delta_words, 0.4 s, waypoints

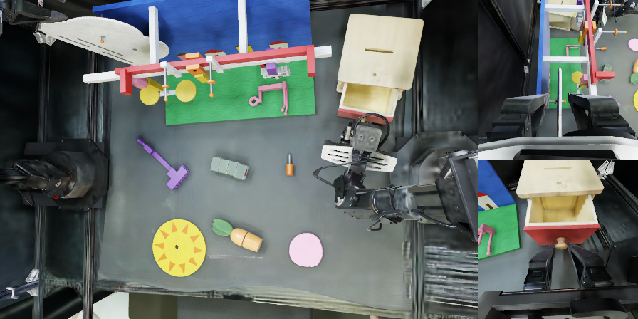R 93 826 115, 18 58 80, 98 -1 -21, 24. L -412 466 275, 56 83 -1, 3 -3 -100, 24. Camera 875, -23 97 5, 97 23 0

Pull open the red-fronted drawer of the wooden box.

R left 9 up 1 near 29 tipaway 0 close 24 L right 0 close 1
